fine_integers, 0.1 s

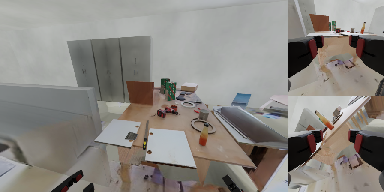R 465 -499 28, 98 -8 -18, -18 -69 -70, 106. L 486 350 50, 82 -57 -6, -58 -82 0, 106. Base. Head 0 21. Camera 124 2 702, 94 0 -34, 0 -100 -1
46477,-49907,2837,-19159,8978,-16599,10600,48635,34971,5006,19348,-6148,18195,10600,0,0,0,-1,3628

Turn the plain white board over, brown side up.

46597,-49843,3059,-19208,8953,-16563,10600,48703,34992,5219,19407,-6145,18152,10600,-1,0,-1,0,3627
